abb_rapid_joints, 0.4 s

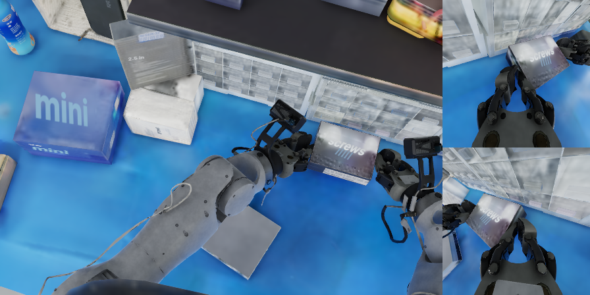R joints -61 -74 99 -63 -57 -40 41, 584 -267 60, 71 54 -45, 43 -84 -33, 0. L joints 51 -104 -65 -47 71 -10 -19, 573 -120 58, 65 -62 -45, -53 -79 32, 0. Camera 183 -21 1004, 34 8 -94, 24 -97 0
T_ROB_R: MoveAbsJ [-60.6,-73.7,98.9,-63.4,-57.1,-40.2,40.7], vmax, fine, tool0;
T_ROB_R: g_MoveTo 0.0;
T_ROB_L: MoveAbsJ [51.5,-104.4,-64.9,-46.7,71.0,-9.8,-18.8], vmax, fine, tool0;
T_ROB_L: g_MoveTo 0.0;

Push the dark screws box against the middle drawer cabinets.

T_ROB_R: MoveAbsJ [-57.8,-72.0,94.0,-57.8,-56.4,-41.1,35.8], vmax, fine, tool0;
T_ROB_L: MoveAbsJ [47.0,-105.4,-61.9,-38.8,67.4,-10.9,-14.3], vmax, fine, tool0;
